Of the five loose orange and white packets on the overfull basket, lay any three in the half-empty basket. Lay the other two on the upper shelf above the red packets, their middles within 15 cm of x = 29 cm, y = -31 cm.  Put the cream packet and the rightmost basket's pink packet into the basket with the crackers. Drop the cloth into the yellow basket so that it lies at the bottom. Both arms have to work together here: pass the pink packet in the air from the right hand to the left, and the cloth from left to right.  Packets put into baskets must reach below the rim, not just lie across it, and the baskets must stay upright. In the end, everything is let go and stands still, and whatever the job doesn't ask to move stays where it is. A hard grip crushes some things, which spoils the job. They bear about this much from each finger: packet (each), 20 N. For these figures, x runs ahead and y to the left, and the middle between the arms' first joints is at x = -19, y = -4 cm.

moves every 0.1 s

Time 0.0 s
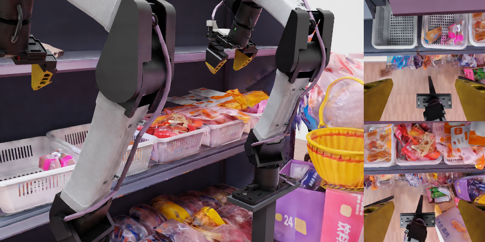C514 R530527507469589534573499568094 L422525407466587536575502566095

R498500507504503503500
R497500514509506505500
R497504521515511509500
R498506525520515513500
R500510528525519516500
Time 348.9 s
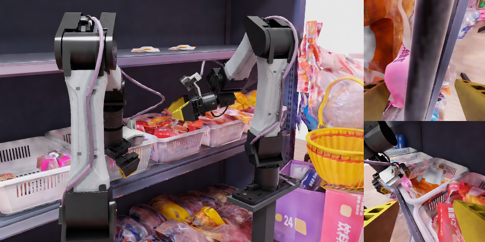C514 R490560517404523483482501598080 L452591479491594532578527444093

L499503500
L499503499
L499502499
L499502499
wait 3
L500501498
L501500497
L502500496
L502500496
L503500495
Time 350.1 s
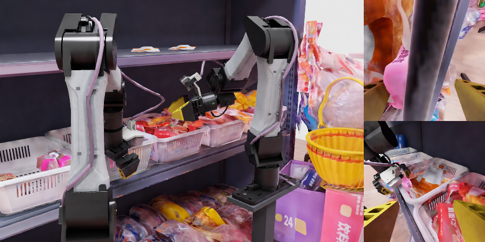C514 R490560517404523483482501598080 L452591479491594533578527444093

L504499494
L504499494
L503499494
L503498494
L503498494
L503498494
L503498494
L503498494
L503499494
L503497492497500500500
L503495491496500500500
L502493492496500500500
L502490492496500500500
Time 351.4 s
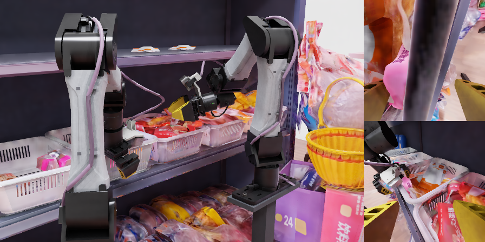C514 R490560517404523483482501598080 L452591479491594532578527444093

L501491495497500500500
L500492498
L500492499
L500495500
L499497501
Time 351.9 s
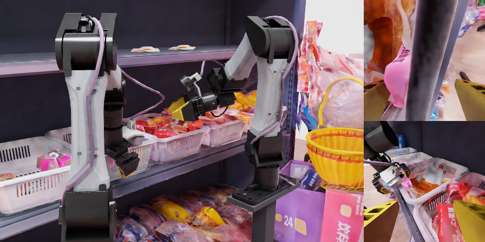C514 R490560517404523483482501598080 L452591479491595530578525443093

L500499500
L500501499
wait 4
L499498499501500501500
L498496500502500501500
L497495501
L496494502
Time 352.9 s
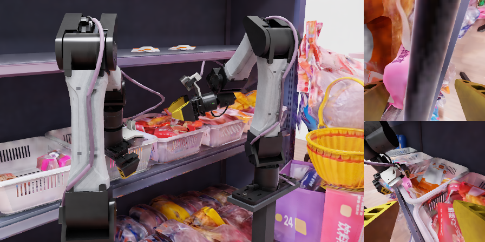C514 R490560517404523483482501598080 L452591479491595531578526443093

L495496502502500501500
L495498503
L495500502
L497503500
hold
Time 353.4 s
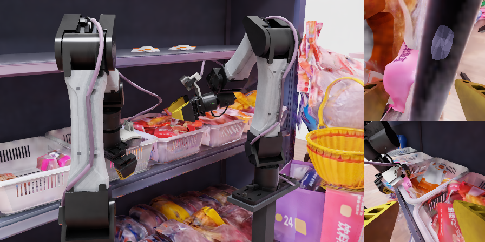C514 R490560517404523483482501598080 L451592479492594532579526444094

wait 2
L500498499
L500498499
L499498499
L498498499
L498498499
L498498499
L498498499
L498498499
L498498499
L498499499
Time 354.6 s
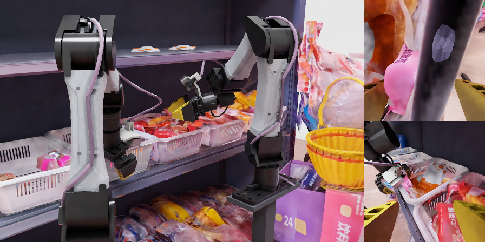C514 R490560517404523483482501598080 L451592479491594533578527444094

L498499499
hold
hold
L502499499501501499500
L503499500503501498500
